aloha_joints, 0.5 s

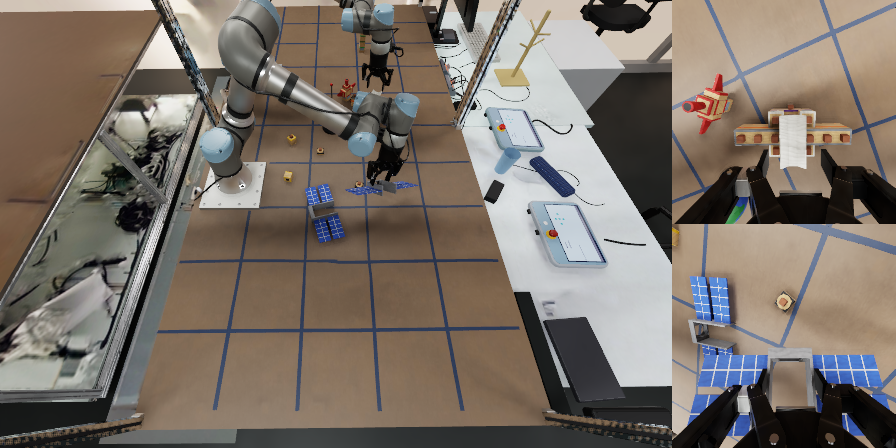R joints 77 -65 93 -112 -106 -124, 595 -458 124, -18 -23 -96, 91 34 -25, 62. L joints -105 -119 -83 -67 90 -83, 615 68 151, 1 1 -100, 92 -38 1, 68. Camera 434 -1131 991, -1 49 -87, 100 -1 -1
[-1.833, -2.084, -1.454, -1.161, 1.571, -1.445, 0.77, 1.339, -1.138, 1.623, -1.956, -1.854, -2.170, 0.71]

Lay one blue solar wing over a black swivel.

[-1.833, -2.084, -1.454, -1.161, 1.571, -1.445, 0.77, 1.442, -1.108, 1.654, -1.919, -2.003, -1.805, 0.25]
